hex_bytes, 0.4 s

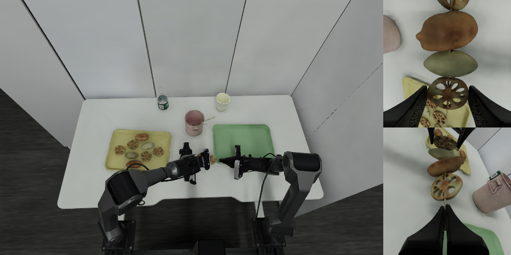R 156 967 391, -88 39 29, 0 -59 81, 1. L -15 946 379, -12 90 41, 2 42 -91, 55. Camera 1034, 1 86 50, 100 -2 0

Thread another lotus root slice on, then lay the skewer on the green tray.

7EE7FB7FF7F87E57FEFFF8097FF7FD8017FF7FE007
